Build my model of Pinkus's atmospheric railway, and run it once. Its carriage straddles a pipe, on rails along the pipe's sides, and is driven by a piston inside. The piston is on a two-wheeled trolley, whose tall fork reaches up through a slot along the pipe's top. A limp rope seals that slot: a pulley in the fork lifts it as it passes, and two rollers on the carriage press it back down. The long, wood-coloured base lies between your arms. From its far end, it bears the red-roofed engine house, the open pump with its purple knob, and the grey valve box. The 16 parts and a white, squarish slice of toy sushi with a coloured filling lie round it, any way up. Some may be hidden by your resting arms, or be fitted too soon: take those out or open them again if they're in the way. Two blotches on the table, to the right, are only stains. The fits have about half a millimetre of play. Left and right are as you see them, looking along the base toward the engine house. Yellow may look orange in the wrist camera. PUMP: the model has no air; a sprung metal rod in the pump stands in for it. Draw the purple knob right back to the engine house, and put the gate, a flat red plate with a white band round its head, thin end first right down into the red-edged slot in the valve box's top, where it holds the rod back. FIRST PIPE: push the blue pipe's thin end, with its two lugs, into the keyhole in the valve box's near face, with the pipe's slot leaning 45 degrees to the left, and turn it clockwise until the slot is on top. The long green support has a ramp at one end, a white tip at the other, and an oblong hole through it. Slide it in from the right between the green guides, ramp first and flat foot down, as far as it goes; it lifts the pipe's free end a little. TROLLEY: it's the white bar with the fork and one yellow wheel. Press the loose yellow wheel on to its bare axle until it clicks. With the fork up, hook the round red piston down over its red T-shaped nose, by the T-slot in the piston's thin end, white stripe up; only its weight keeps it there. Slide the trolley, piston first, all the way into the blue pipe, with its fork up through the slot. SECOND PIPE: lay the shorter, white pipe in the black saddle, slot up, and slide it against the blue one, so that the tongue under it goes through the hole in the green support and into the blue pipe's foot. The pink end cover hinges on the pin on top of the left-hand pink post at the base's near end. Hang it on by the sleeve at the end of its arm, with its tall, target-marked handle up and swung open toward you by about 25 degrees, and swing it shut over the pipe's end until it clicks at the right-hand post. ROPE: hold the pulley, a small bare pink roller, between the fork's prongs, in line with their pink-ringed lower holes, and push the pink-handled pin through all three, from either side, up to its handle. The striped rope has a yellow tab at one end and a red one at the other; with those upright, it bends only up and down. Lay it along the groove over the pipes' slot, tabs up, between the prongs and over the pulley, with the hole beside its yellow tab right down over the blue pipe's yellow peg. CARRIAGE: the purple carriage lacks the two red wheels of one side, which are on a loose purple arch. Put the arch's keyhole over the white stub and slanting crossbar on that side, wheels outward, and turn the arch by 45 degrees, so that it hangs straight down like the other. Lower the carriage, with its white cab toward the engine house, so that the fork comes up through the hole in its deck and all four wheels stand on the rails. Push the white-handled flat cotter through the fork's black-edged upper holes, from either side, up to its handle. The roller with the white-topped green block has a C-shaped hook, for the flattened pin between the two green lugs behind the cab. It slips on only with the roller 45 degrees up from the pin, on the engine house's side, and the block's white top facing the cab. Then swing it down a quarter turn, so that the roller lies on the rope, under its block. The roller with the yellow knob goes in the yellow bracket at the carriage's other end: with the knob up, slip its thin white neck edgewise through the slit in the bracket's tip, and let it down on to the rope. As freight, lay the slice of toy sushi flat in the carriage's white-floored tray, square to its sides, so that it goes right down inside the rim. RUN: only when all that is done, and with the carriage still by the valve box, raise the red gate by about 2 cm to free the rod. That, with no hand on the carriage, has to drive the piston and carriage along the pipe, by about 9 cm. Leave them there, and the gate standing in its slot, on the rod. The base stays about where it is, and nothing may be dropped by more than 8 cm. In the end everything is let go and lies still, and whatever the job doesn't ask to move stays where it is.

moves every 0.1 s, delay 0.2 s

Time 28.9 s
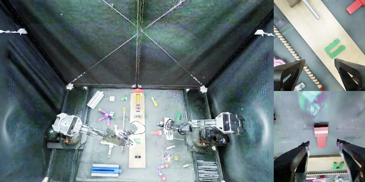C563 R553791311477597501500501400049 L492787299525594524423504563061

hold
hold
hold
hold
